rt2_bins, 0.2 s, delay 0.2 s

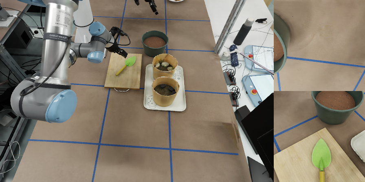R 269 -261 173, 30 35 -89, 83 -55 7, 87. L 499 174 216, 50 7 -87, -14 99 0, 87. Camera 427 -1111 1010, -4 56 -83, 100 6 -1

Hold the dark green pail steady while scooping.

0 128 128 128 128 128 128 1 128 128 128 128 128 128 1
